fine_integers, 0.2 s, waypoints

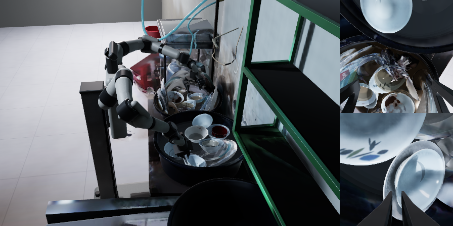R 354 -290 191, 26 12 -96, 97 1 26, 11. L 482 174 348, 1 -9 -100, -96 -28 1, 89. Camera 99 -1529 1352, 11 82 -56, 99 -13 0
35398,-29002,19059,21074,21546,4114,1128,48199,17352,34839,24610,-18428,974,8897

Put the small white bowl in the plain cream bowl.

34948,-29448,22057,21082,21554,4080,5142,48219,17346,34844,24616,-18429,979,8984
